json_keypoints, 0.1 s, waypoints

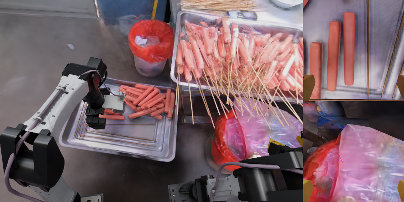R 110 -506 415, 83 0 -55, 1 -100 1, 94. L 316 100 321, -4 -13 -99, -99 13 2, 94. Camera -13 -8 995, 47 -11 -87, -12 -99 6
{"right": {"points": [10.6, -506.4, 481.2, 110.0, -449.0, 414.3, 111.0, -563.0, 415.1]}, "left": {"points": [320.6, 115.8, 440.0, 259.3, 107.3, 322.4, 372.4, 92.6, 319.9]}}

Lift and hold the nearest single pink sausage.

{"left": {"points": [321.5, 111.9, 436.2, 259.6, 102.0, 319.0, 372.1, 83.8, 316.6]}}
